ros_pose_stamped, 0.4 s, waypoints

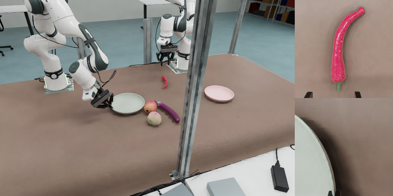R 423 -207 33, -8 47 -88, 14 -87 -48, 5. L 158 266 143, -1 1 -100, -10 -100 0, 51. Camera 1473 -339 775, -79 28 -55, 33 94 0
right_pose: {position: {x: 0.4229, y: -0.2073, z: 0.0331}, orientation: {x: -0.966, y: -0.078, z: 0.021, w: 0.246}}
right_gripper: {position: 0.0046}
left_pose: {position: {x: 0.1581, y: 0.2663, z: 0.1428}, orientation: {x: -0.999, y: 0.048, z: 0.003, w: 0.003}}
left_gripper: {position: 0.0514}

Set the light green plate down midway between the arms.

right_pose: {position: {x: 0.4231, y: -0.2042, z: 0.0311}, orientation: {x: -0.966, y: -0.078, z: 0.020, w: 0.247}}
right_gripper: {position: 0.0000}
left_pose: {position: {x: 0.1627, y: 0.2660, z: 0.1350}, orientation: {x: -0.999, y: 0.048, z: 0.003, w: 0.003}}
left_gripper: {position: 0.0511}
